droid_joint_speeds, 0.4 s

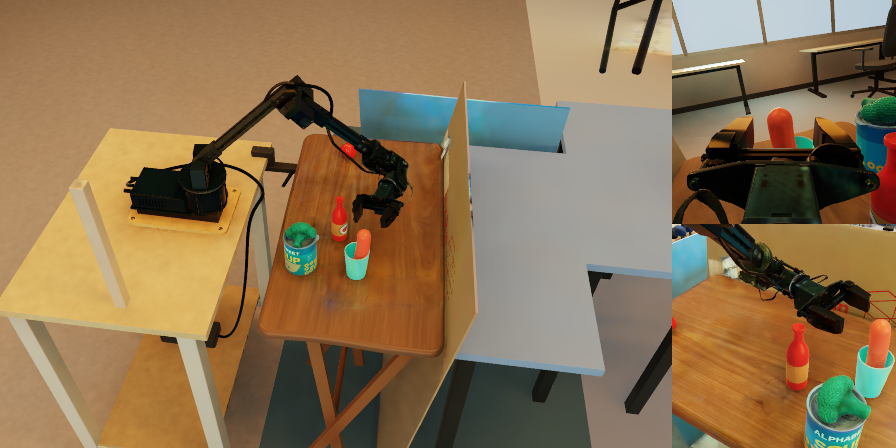R joints 9 46 -8 -74 109 -41, 360 -86 108, -26 -97 -1, -96 26 -14, 50. Camera 412 -977 974, -9 70 -71, 99 13 0

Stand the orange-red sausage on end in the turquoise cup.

[0.00, 0.00, -0.01, 0.00, 0.00, -0.01, 0.00]
